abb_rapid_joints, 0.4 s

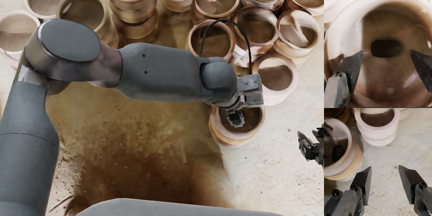R joints -53 2 -33 122 82 -2 26, 358 -332 254, 60 10 -79, 17 -99 0, 38. L joints -12 -87 91 -72 -78 35 4, 426 -175 164, 7 -37 -93, -98 -18 0, 62. Camera 100 20 1197, 29 3 -96, 10 -100 0
T_ROB_R: MoveAbsJ [-52.8,1.6,-32.9,122.1,81.8,-2.1,26.3], vmax, fine, tool0;
T_ROB_R: g_MoveTo 38.3;
T_ROB_L: MoveAbsJ [-12.3,-87.0,90.6,-72.0,-78.4,34.6,3.7], vmax, fine, tool0;
T_ROB_L: g_MoveTo 62.0;

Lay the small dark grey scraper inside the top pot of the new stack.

T_ROB_R: g_MoveTo 38.5;
T_ROB_L: MoveAbsJ [-19.3,-73.0,88.5,-89.6,-77.8,30.7,2.7], vmax, fine, tool0;
T_ROB_L: g_MoveTo 61.4;
